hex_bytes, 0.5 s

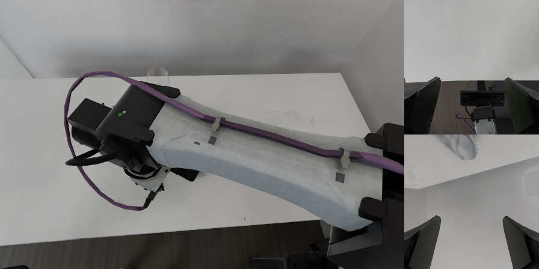R -12 396 247, 21 80 56, -88 -9 46, 87. L -371 264 198, -3 89 45, 100 0 7, 87. Camera 563, 3 88 48, 100 -4 0

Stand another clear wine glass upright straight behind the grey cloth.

6735F294697A9D3AC200B800800800800800800000
